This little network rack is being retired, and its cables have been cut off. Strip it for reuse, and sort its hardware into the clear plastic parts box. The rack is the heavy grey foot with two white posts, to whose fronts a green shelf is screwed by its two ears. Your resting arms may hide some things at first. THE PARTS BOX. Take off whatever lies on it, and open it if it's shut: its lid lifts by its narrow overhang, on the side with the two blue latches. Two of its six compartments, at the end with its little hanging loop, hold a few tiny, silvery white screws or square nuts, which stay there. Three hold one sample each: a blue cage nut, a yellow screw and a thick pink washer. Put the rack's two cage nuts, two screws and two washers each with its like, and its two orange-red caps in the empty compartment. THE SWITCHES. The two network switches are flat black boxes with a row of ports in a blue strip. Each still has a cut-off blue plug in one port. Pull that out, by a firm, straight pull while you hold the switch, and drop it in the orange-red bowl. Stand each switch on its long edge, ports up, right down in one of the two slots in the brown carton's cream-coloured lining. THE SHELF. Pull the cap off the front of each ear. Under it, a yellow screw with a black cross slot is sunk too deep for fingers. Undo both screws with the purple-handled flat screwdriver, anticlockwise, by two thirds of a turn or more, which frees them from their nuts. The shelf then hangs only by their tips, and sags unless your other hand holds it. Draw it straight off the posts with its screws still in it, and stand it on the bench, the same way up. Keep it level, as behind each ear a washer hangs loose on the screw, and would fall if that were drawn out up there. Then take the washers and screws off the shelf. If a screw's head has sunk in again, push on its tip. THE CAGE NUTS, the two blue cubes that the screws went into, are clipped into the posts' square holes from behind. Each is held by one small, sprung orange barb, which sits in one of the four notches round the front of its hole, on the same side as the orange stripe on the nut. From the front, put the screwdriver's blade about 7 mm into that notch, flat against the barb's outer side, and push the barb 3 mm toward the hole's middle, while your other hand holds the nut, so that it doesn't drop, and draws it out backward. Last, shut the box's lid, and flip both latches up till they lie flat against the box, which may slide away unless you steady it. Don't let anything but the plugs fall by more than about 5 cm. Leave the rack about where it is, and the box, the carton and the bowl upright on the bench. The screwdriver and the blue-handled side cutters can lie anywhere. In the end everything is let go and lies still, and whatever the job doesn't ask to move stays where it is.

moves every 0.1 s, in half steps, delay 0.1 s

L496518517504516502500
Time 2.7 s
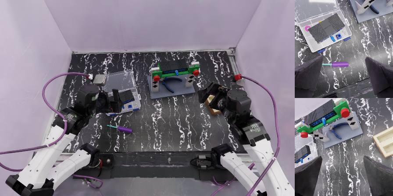C559 R563668355489537592591541494086 L458677351532557576594474479087

L493536530509532506500
L491548546513546509500
L503544553518560510500
L516532556524570508500
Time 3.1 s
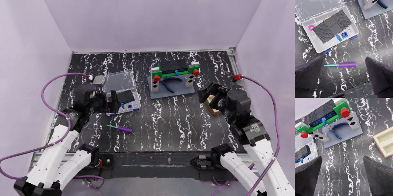C559 R563668355489537592591541494086 L453685354534560572594477474087

L520530558528574506500
L519528557529576505500
L515528557530576507500
L514528555532576506500
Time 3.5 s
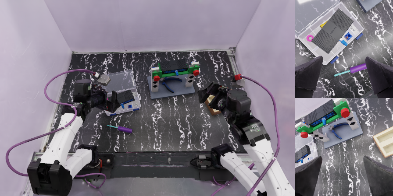C559 R563668355489537592591541494086 L452695363550561562584482449087

L513528554532574506500
L514510541528556503500
L513498539529552501500
L512484542531546500500
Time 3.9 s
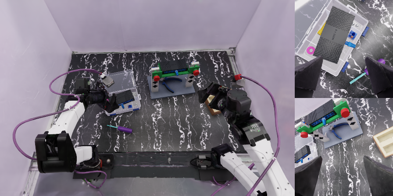C559 R563668355489537592591541494086 L451706368563561548568486428087

L507484545529544498500
L506490536522536498500
L507490526519532497500
L508486521517528497500
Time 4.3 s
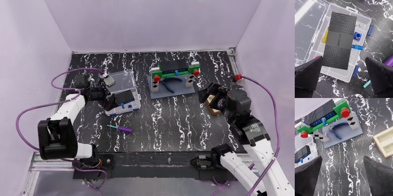C559 R563668355489537592591541494086 L451708373569559541555494417087

L507486519514524496500
L508490516511522495500
L507488512508518495500
L507488512507518493500
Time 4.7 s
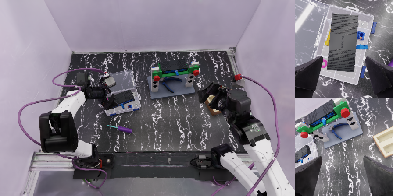C559 R563668355489537592591541494086 L451710376571559538547499412087

L507486515506518494500
L507484512505516492500
L510482508505512492500
L510480501504508491500
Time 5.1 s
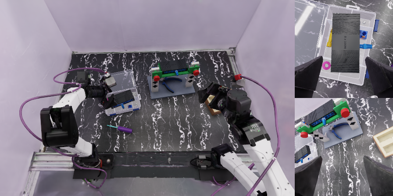C559 R563668355489537592591541494086 L450711377573560534542500409087

L510478501504506491500
L510478501504506491500
L510478501504506491500
L508478502502504492500
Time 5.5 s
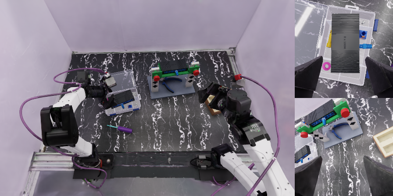C559 R563668355489537592591541494086 L451711377574559534541501409087

L507482503503504493500
L504490500
hold
hold
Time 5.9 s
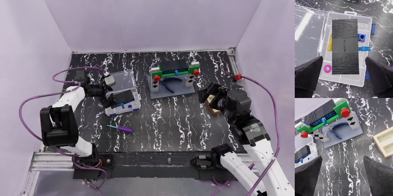C559 R563668355489537592591541494086 L452708378576556533539501408087

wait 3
L502518499
L504534500
L504546500
L503556498
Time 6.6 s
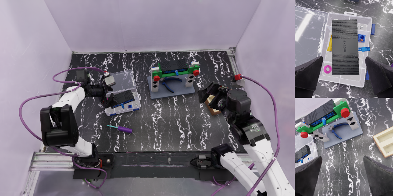C559 R563668355489537592591541494086 L452709378577555533539501408087

L503554498
L503542501
L503534501
L503532501
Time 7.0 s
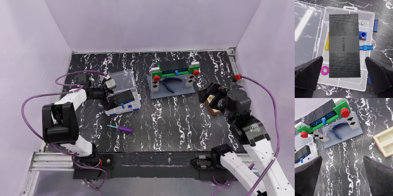C559 R563668355489537592591541494086 L452715377577555533539501408087

L503536498
L504536495
L503534493
L502532496
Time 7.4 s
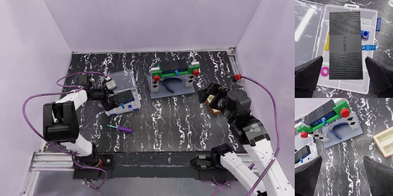C559 R563668355489537592591541494086 L452717378577555533539502408087

L502528496
L504524495
L503520493
L505518492
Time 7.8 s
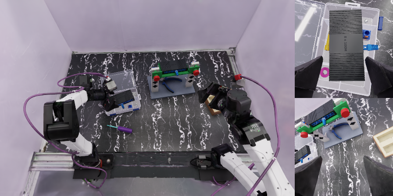C559 R563668355489537592591541494086 L452719378577555534539502408087

L504518491
L504518491
L502516492
L501512497
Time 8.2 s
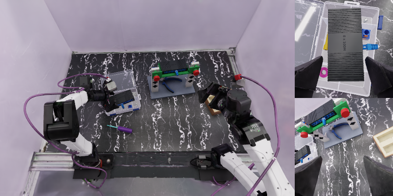C559 R563668355489537592591541494086 L452720378577555533539502408087

L500506500
hold
hold
L499502498498498501463
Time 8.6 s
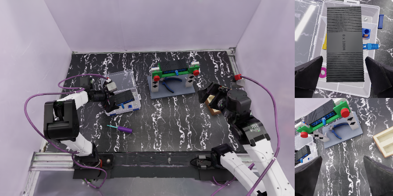C559 R563668355489537592591541494086 L452721378577555533539501408087

L500502500498498501463
L500502500498500501473
L500500500498500501485
L499500498498500501485
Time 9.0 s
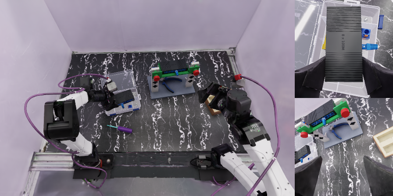C559 R563668355489537592591541494086 L452721378576555533540501408066

L499502498498500501485
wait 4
R485504498500486493489 L499476498
R469508496499474484489 L499450498
R455512493498462478481 L502426499
R445516492497454473488 L504406500
